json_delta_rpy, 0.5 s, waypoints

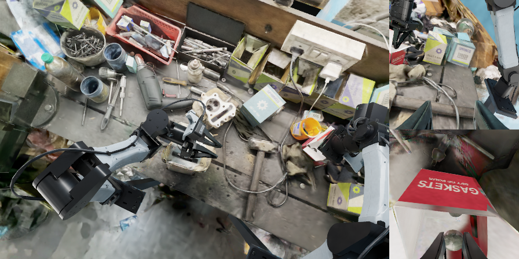R 438 -285 82, 1 2 -100, -95 31 0, 16. L 264 48 190, 2 -100 0, -93 -2 36, 35. Camera 184 74 844, 17 8 -98, 42 -91 0

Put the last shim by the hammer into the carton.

{"right": {"position": {"x": -0.3, "y": 0.2, "z": -13.8}, "rotation": {"roll": 0.7, "pitch": 0.6, "yaw": -0.7}, "grip": 0.00}, "left": {"position": {"x": 0.1, "y": 0.0, "z": -0.3}, "rotation": {"roll": 0.0, "pitch": 0.1, "yaw": 0.0}, "grip": 0.36}}
